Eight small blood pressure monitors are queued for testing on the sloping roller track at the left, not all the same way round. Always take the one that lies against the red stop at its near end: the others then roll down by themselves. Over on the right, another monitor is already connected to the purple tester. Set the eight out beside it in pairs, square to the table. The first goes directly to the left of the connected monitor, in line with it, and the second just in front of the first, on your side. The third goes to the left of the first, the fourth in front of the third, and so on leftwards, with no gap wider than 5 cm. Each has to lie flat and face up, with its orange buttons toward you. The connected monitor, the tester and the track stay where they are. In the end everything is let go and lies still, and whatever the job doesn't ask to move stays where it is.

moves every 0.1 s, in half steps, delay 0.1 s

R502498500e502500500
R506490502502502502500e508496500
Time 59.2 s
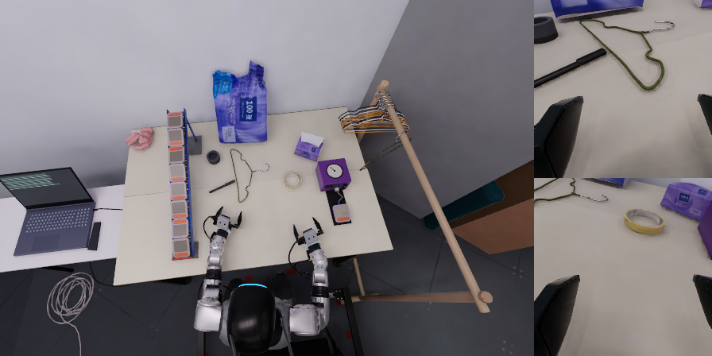C565 R536773325472520594594484531084e544760235 L457777340527520594596505472083e444762250

R514480505504504504500e518492499
R522468507506508506500e528486499
R526462507508510508500e534482498
R530456506509512510500e540476498
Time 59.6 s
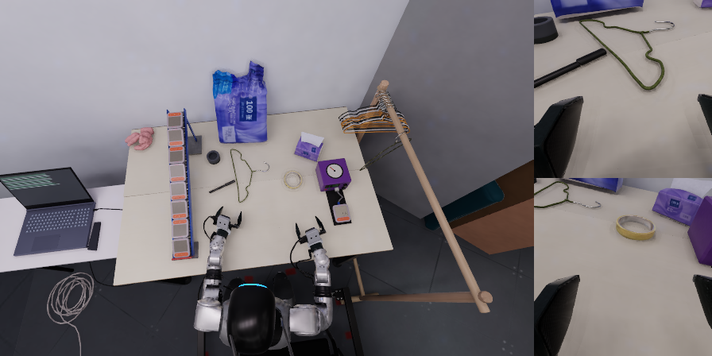C565 R539768326476516596595485527084e548758235 L457777340527520594596505472083e444762250

R532456504507514514500e544472498
R534454504505516516500e548466499
R536458502501516516500e548460499
R536466500495518516500e548454499
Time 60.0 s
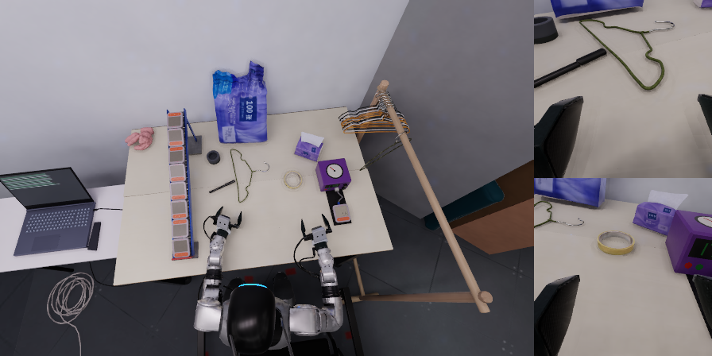C565 R545762326482513598598489519084e555753235 L457777340527520594596505472083e444762250

R538474498491520517500e548450501
R538484494485522517500e544446502
R542494490481524515500e540444502
R541502486477526513500e536442502
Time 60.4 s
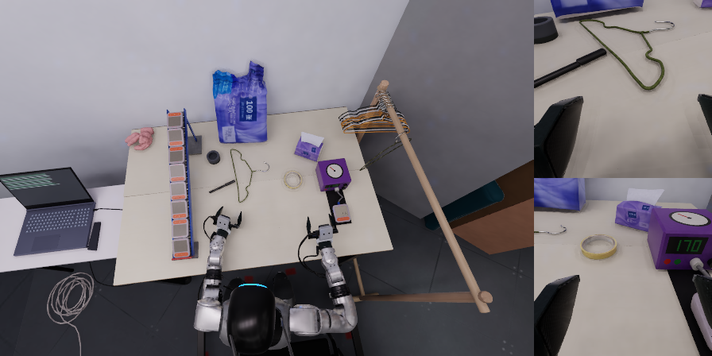C565 R551757326494519598600499507084e564743235 L457777340527520594596505472083e444762250

R543510482472526509500e532442502
R543516476472526507500e526444503
R543518472472526503500e520446503
R541518472472526501500e516450503
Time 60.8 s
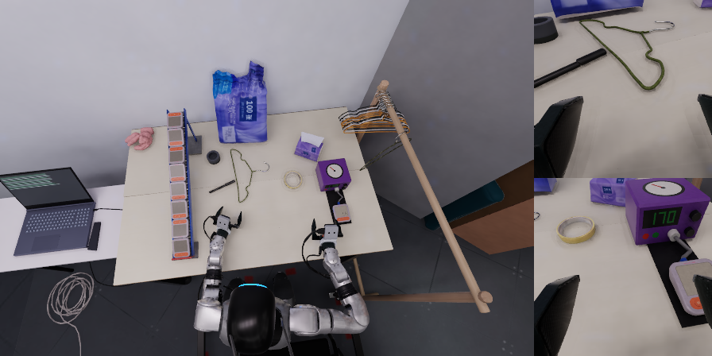C565 R557760322505534594600502494084e569734235 L457777340527520594596505472083e444762250

R539512474476524501500e512456505
R535512476480522499500e508464504
R529506480486518499500e506472504
R523500489492512498500e504482502
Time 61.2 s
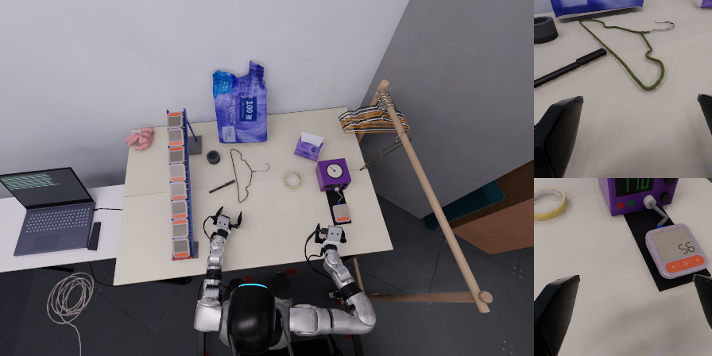C565 R562764316517549585598501480084e571726236 L457777340527520594596505472083e444762250

R518492499498508498500e502490502
R516490503500504496500
R514488505
R512488505
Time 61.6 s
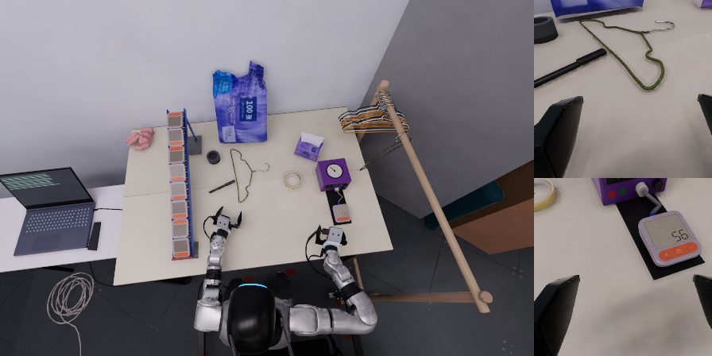C565 R563765315518552584598501478084e571725236 L457777340527520594596505472083e444762250

R512488505504504496500
R512486507504504496500
R510486507
R508490506
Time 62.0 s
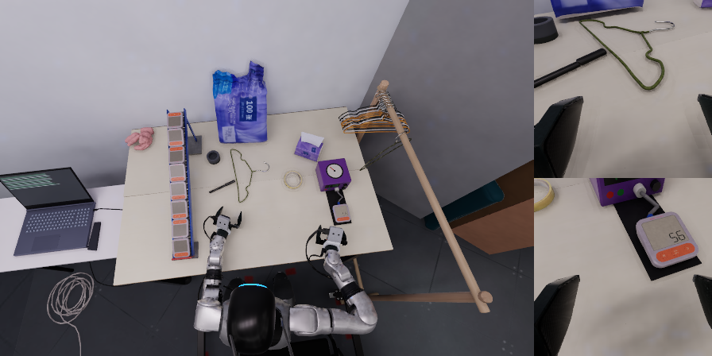C565 R563764315519551584597500477084e571725236 L457777340527520594596505472083e444762250

R506496502
R504498500
hold
hold
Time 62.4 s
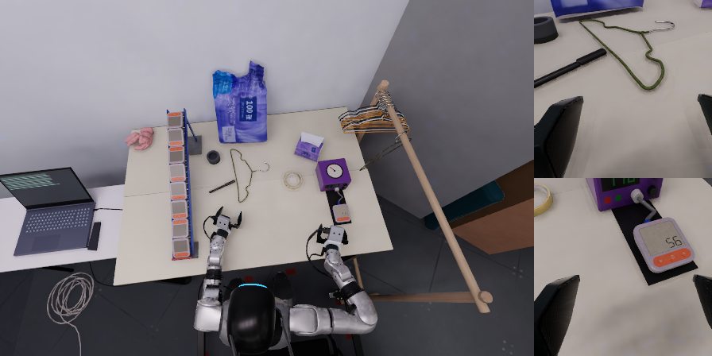C565 R564763316520550584597499477084e572724236 L457777340527520594596505472083e443762249

hold
L492494498500496500500e496500498
L470482496502490498500e483498491
L445466489504480496500e467496480
L435450479506476494500e452492473
L440442469504476492500e446488465
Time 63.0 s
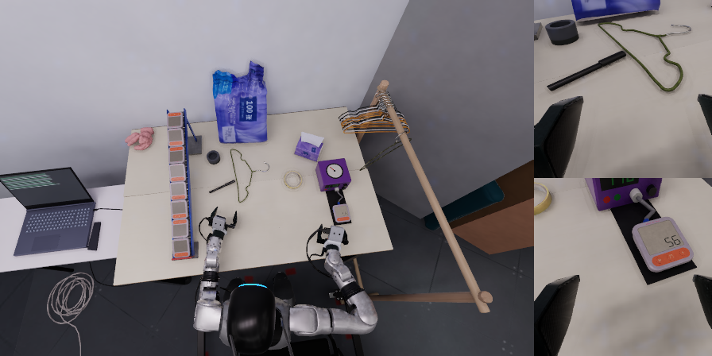C565 R564763316520550584597499477084e572724236 L449773339518519596598506480083e440761247

L458444458499482490500e444482463
L479454453495488490500e446478463
L497466450492494492500e450476467
L508478456490498495500e463478474
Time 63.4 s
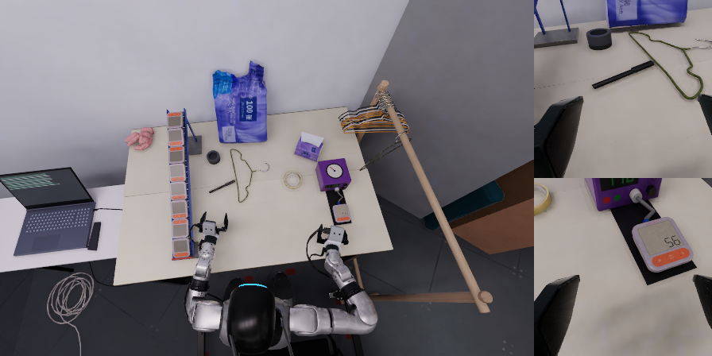C565 R564763316520550584597499477084e572724236 L441764330507519598600504492083e430758241

L508488468490500495500e475486483
L505496484494500496500e490492493
L500500494
L494504498
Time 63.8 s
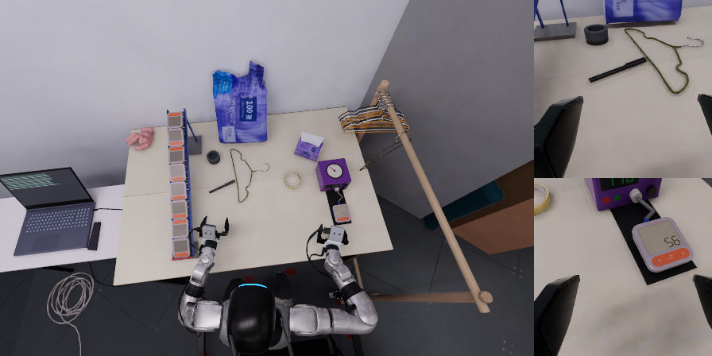C565 R564763316520550584597499477084e572724236 L443762327508522597600501491083e426756238

L492504498
L492502498
L492502498
L494502498
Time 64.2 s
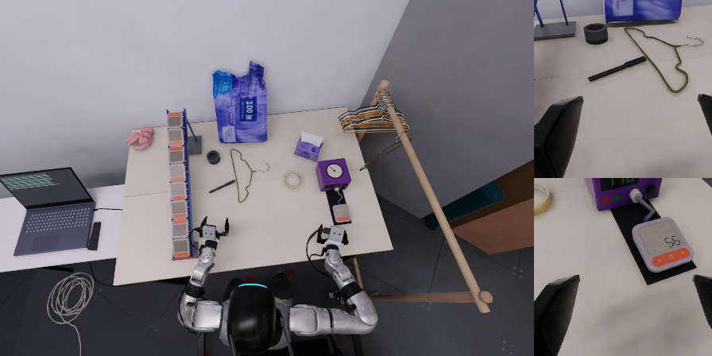C565 R564763316520550584597499477084e572724236 L443762326508522597600501491083e426756238

L494502500
hold
hold
hold
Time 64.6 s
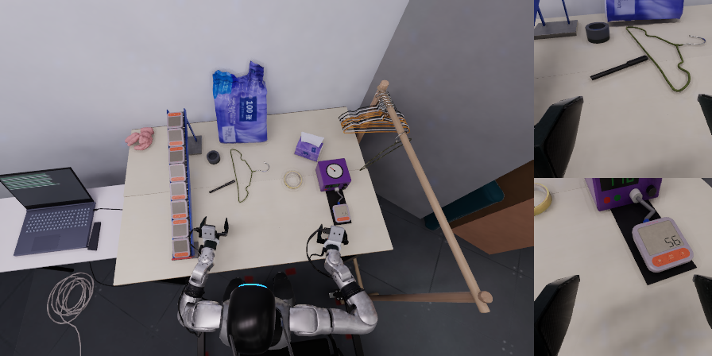C565 R564763316520550584597499477084e572724236 L443762326508523597600501492083e425756237

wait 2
L493498486
L489498475496500500500
L475492441488496501500
L463488416480490501500
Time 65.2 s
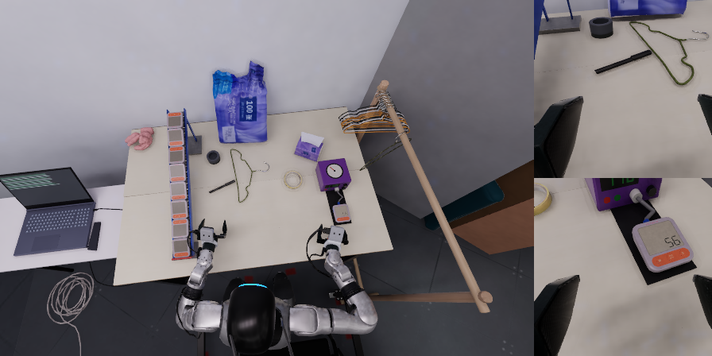C565 R564763316520550584597499477084e572724236 L440763323506526596600501493083e424754233

L446484395486486501500
L436478391496484500500
L421476410504482500500
L414470434510484499500
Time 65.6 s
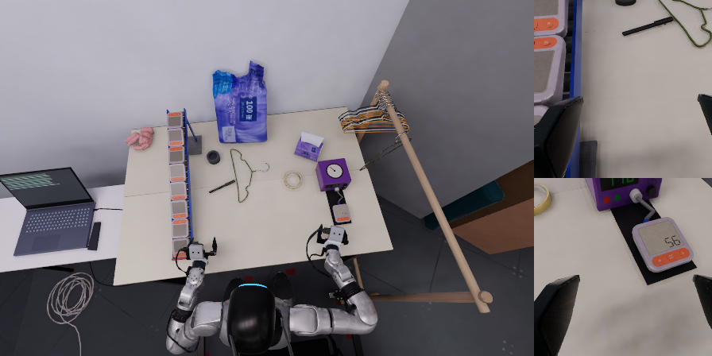C565 R564763316520550584597499477084e572724236 L428763301496536593600502503083e422747215

L404480461508486500500
L395490476506488500500
L413496487504492500500
L433498488
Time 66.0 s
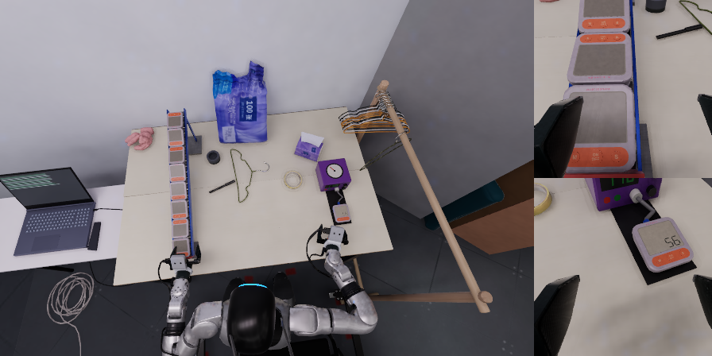C565 R564763316520550584597499477084e572724236 L414761297491532594600501509083e423741207

L464500492
L480502493
L492502494
L494502494
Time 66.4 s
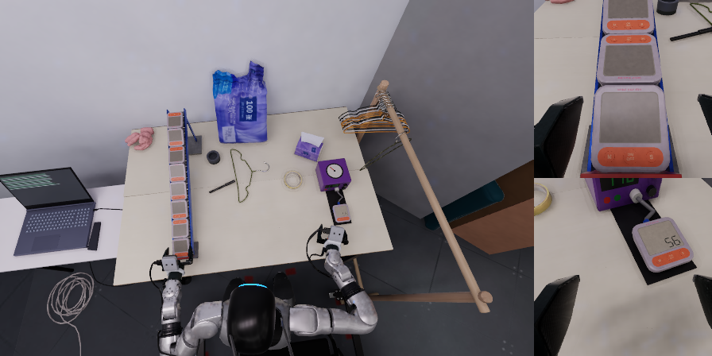C565 R564763316520550584597499477084e572724236 L408760296490531594599501510083e423740207

L494502494
L494502494
L496502496
hold
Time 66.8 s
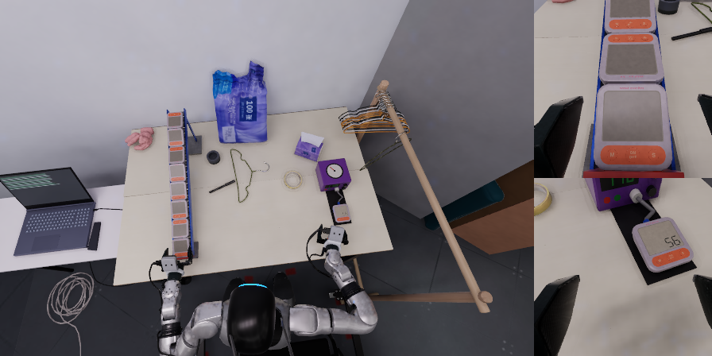C565 R564763316520550584597499477084e572724236 L408760295490532594599501511083e423740207

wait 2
L494518504
L490536509498502502500
L493552512
L495558514
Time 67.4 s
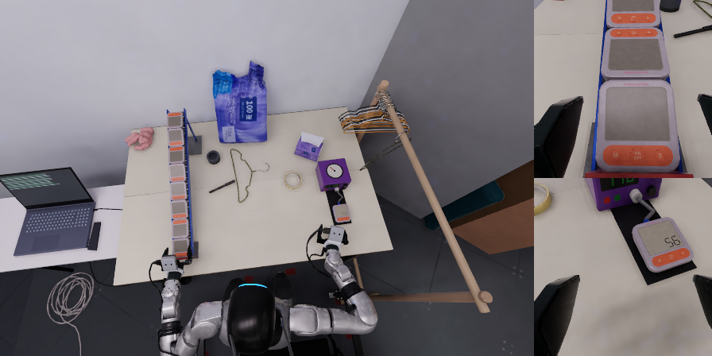C565 R564763316520550584597499477084e572724236 L407764296490532594599501510083e423742208

L499548510
L502534506
L504522504
L504516506
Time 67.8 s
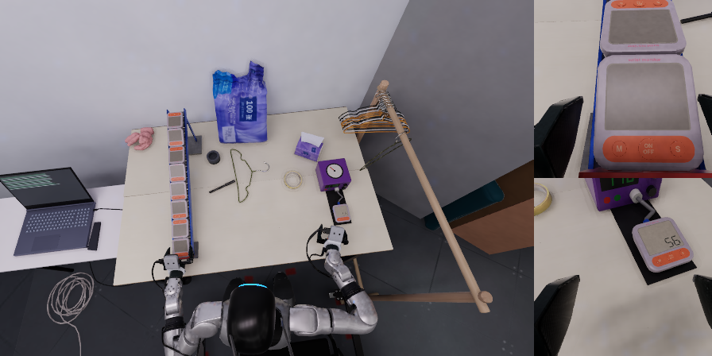C565 R564763316520550584597499477084e572724236 L406771298490533594599501510083e424745211

L504510504502502500475
L504506502500502500474
L502502502500500500487
L500502502500500502489
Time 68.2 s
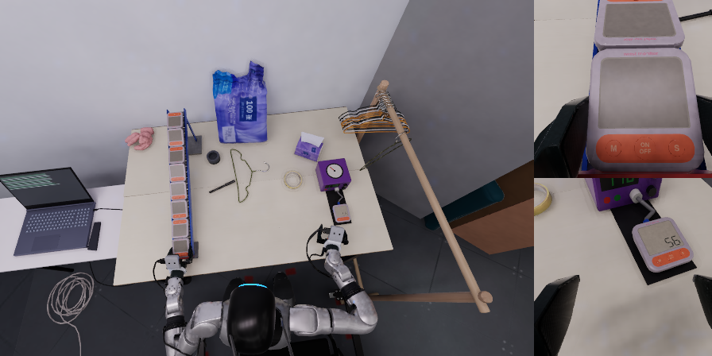C565 R564763316520550584597499477084e572724236 L406772298491532594600500509070e424746211

L500502502500500502488
L500502502500500502488
hold
L500492500486500499490
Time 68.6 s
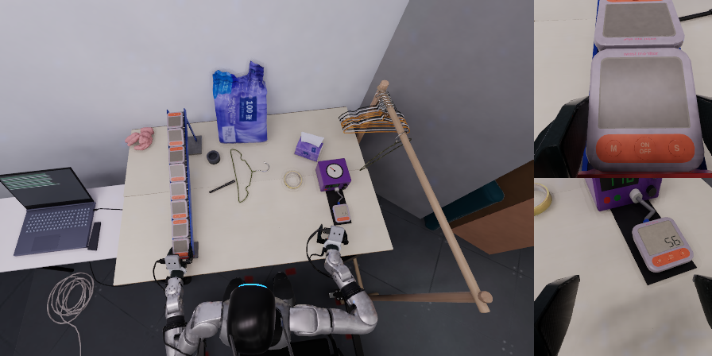C565 R564763316520550584597499477084e572724236 L406772298491532594600501509070e423745211

L500484500474500497490
L502462496458498494490
L506444492452498493490
L511430487466500494490
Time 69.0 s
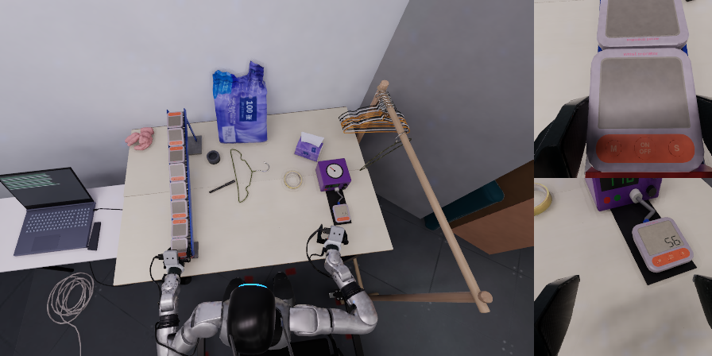C565 R564763316520550584597499477084e572724236 L405768297490554583599503510070e417739213

L515422487488500495490
L540440500
L561458513
L602484533
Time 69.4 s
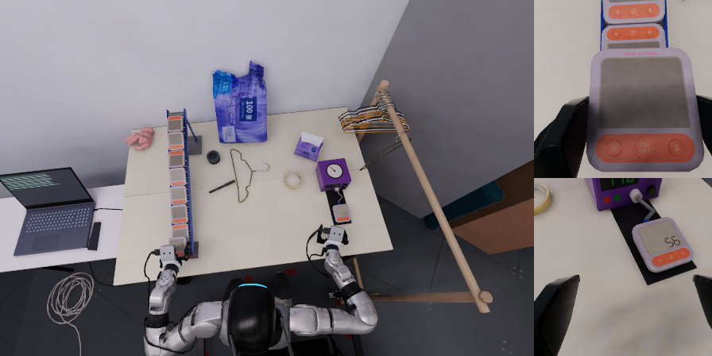C565 R564763316520550584597499477084e572724236 L410757297490558581599503511070e412734219

L628504543500506498490
L643526554496508494490
L639540559494506494490
L634554563492504496490
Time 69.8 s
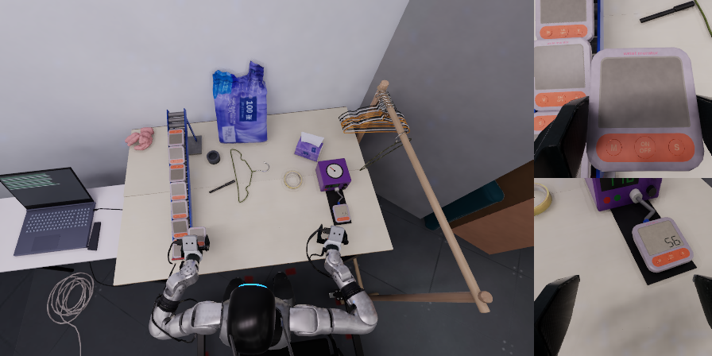C565 R564763316520550584597499477084e572724236 L433756309493554584600502507070e413741236

L630564565490504499490
L624564567490504505490
L620556572492504506490
L610554572496504506490
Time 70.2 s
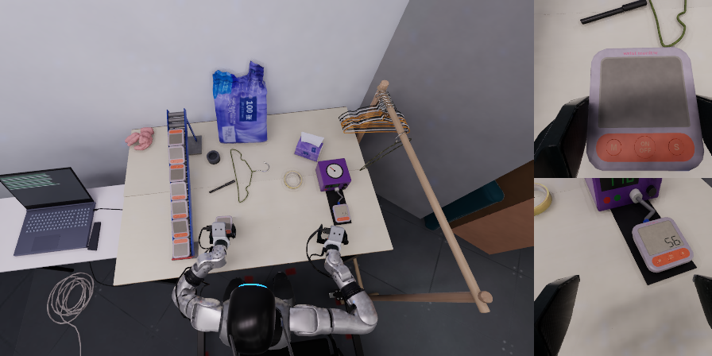C565 R564763316520550584597499477084e572724236 L457766322497558581600499505070e425750256

L602552573500502506490
L573552556
L552548541
L525538525
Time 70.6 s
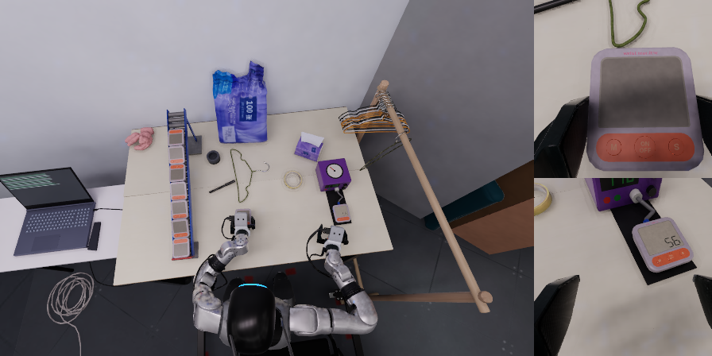C565 R564763316520550584597499477084e572724236 L471778331495561579600502505070e439753265

L517524517506502500490
L511510511506502500490
L514506507506504500490
L514498507506504498490
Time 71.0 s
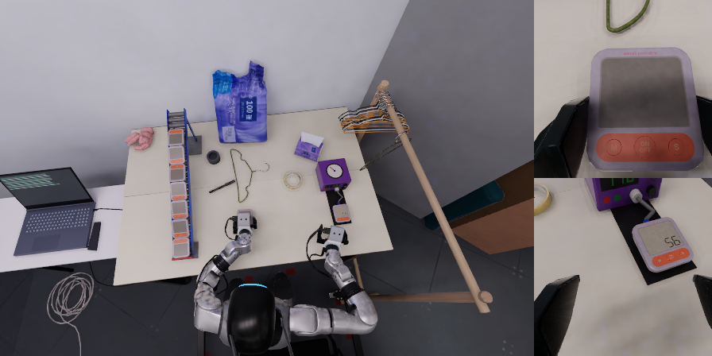C565 R564763316520550584597499477084e572724236 L471783332494561579600503506070e441754265

L514494507506504498490
L510494505504504498514
L508494504504504500514
L510490503504504500510
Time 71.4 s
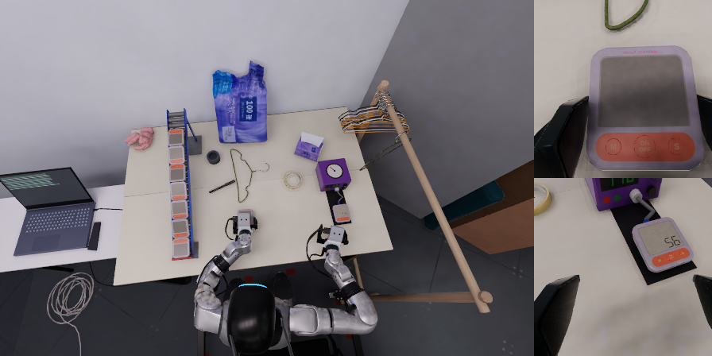C565 R564763316520550584597499477084e572724236 L471784332494560580600503505077e441754265

L510488505504504500500
L510486505504504500500
L510486505504504498500
L512486505506504498500
L510488505
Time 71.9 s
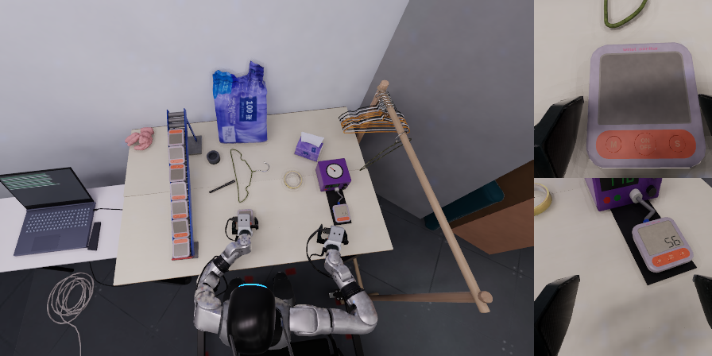C565 R564763316520550584597499477084e572724236 L471784332494560580600503505083e441754264

L506490506
L504494504
L502496502
hold
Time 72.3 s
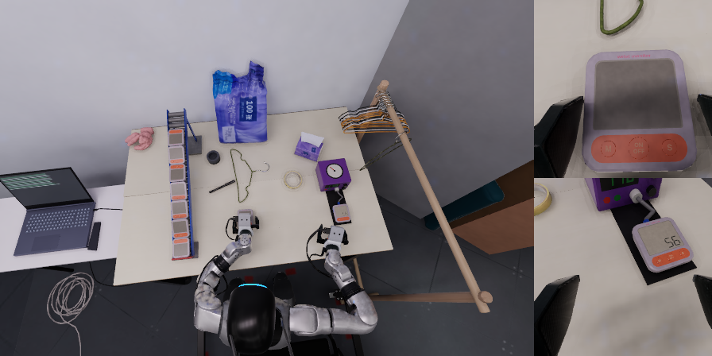C565 R564763316520550584597499477084e571725236 L472783332496559581600502504083e441754265

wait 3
R482502505 L500482500
R464504508 L500462500
R417512514496494500500 L489446491
R383520516492490500500 L477440479
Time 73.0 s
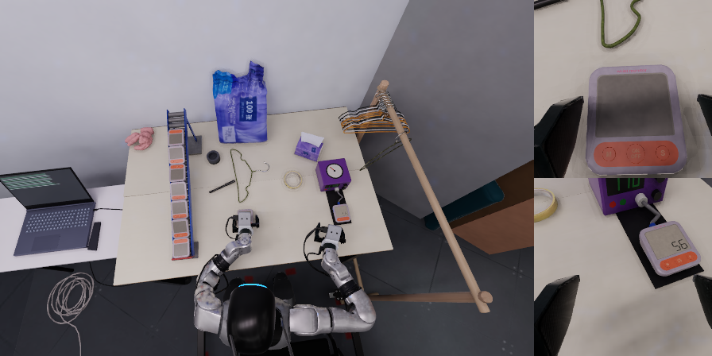C565 R560763318521549585597500476084e570728239 L472778333495557582600503504083e440753265

R353526518488484501500 L441444451
R347532516486482497500 L414452426496500498500
R343532516484480497500 L391458408496498498500
R345532518484480495500 L391456402
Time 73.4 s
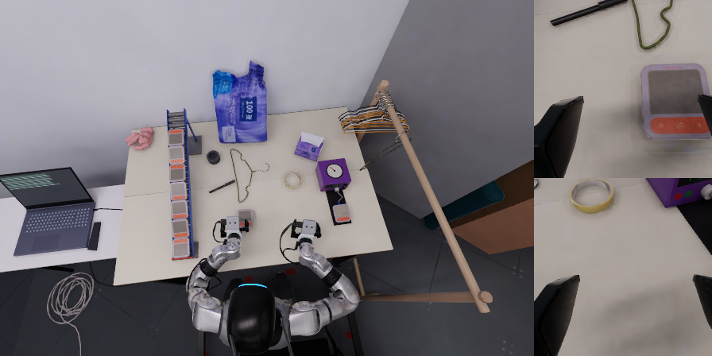C565 R530765323510553584599503486084e560740254 L457768322493558581600504506083e427750256

R347532518484480495500 L384456400502498496500
R347530520486482493500 L385454404504498494500
R349528522488482493500 L377456418506498494500
R347526524488482493500 L370456431510498495500
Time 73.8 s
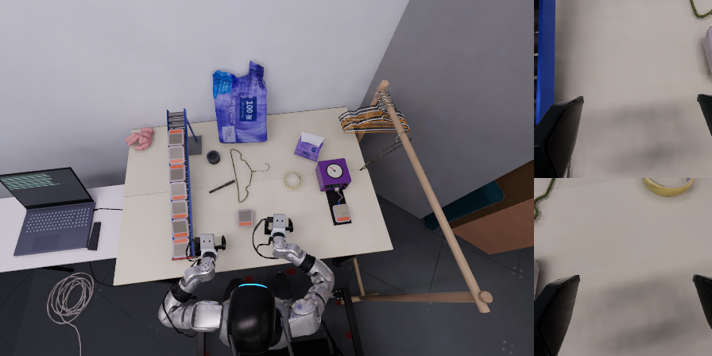C565 R501769328501560580600503497084e541745268 L434765302492562578600503507083e414742233

R357524524490484493500 L362470459514498499500
R361522523494486492500 L353482480514496505500
R397518518498492494500 L377498491506496508500
R431512514 L405506489502496506500
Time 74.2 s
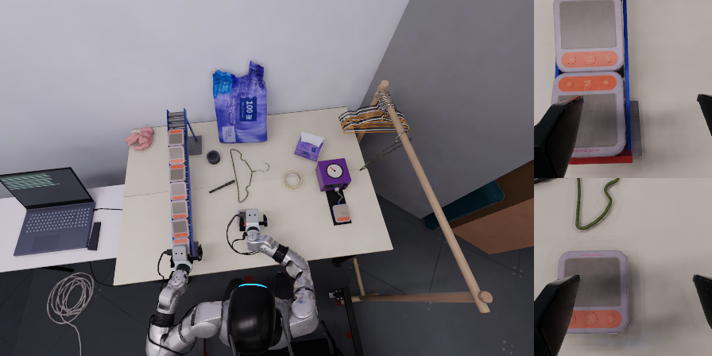C565 R479772332496564576600501504084e523743275 L416762296494557582600500507083e413734216

R466504508 L445506491
R478496503 L467506490498494502500
R484492499504494500500 L481504491496496502500
R482490499504494500500 L485504491496496502500
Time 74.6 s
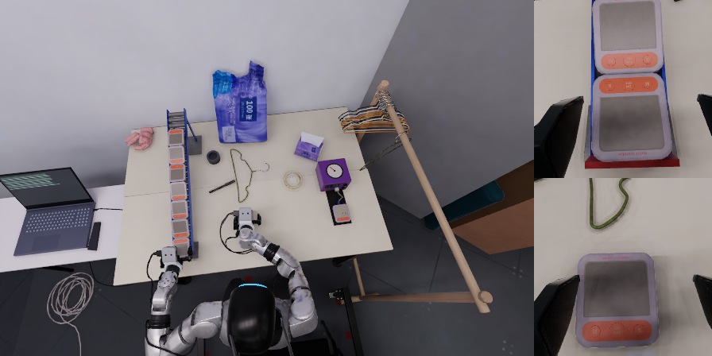C565 R475775334499566576600499502084e516741276 L408762296493556583600501507083e413733214

R480488497504494500500 L485504489496496500500
R482488497504494500500 L485504489496496500500
R484490497504494500500 L490504493
R488494499 L496502496
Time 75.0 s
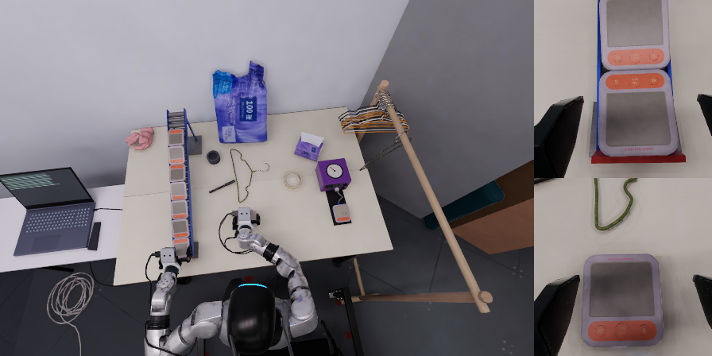C565 R474774333497565576600499504084e516741276 L407763295492556582600501509083e413732213

R494496500
hold
hold
hold
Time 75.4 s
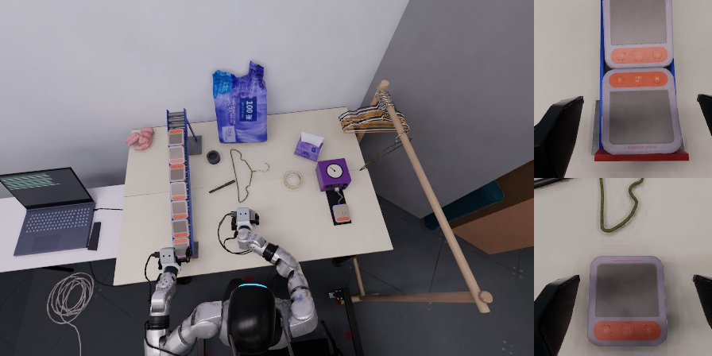C565 R473773333497564577600499505084e515741276 L406763295492557582600501509083e415734212

hold
R496510498 L502508504512500501500
R494520496 L502516506524498503500
R494536496 L501526512540498506500
R498550498 L503530516548500507500
R500546498 L505532516534502508500
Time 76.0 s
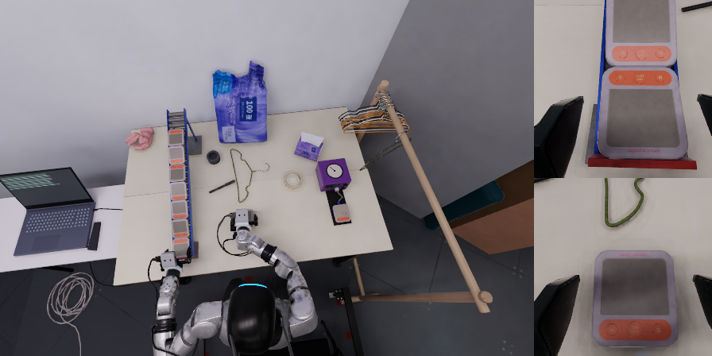C565 R471778333496564577600500505084e513742275 L406767296489539591599498513083e420740210

R504538500 L509532514514504507500
R504526500 L509524512502506506500
R504520498 L508518508
R502516498 L508512506
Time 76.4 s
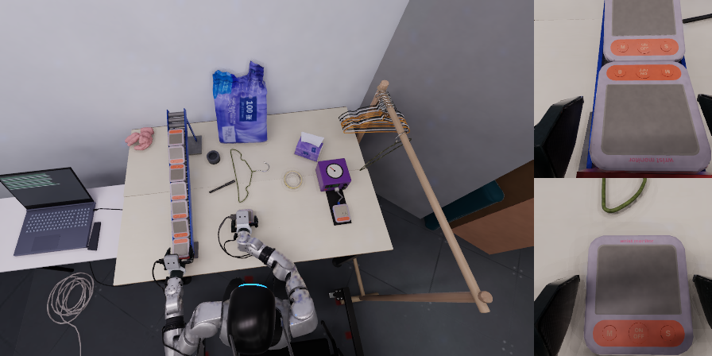C565 R471782333497563577600499505084e512743274 L406771298489533594599501512083e424745211

R502514496 L508508506
R502512496498500500474 L508506504502502500475
R502508496498500500474 L508502504502502500475
R502508498498500498486 L506500502502500500487
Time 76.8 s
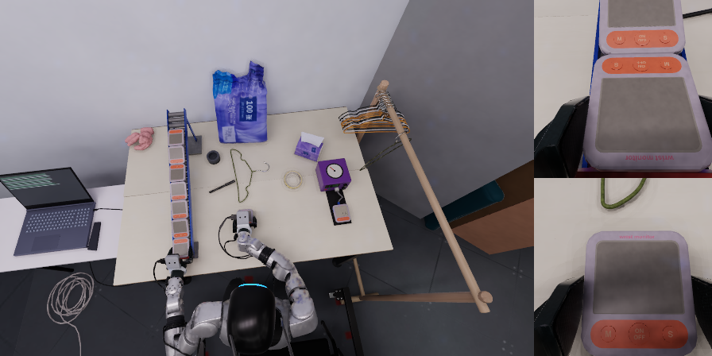C565 R471783333497563577600500505070e511743273 L406773298490533594599501510070e424746211

R502508496498500498489 L504500502500500500488
R502508496498500498489 L504500502502500500488
R502506498498500500489 L504500502500500500488
R502506498 L504500502
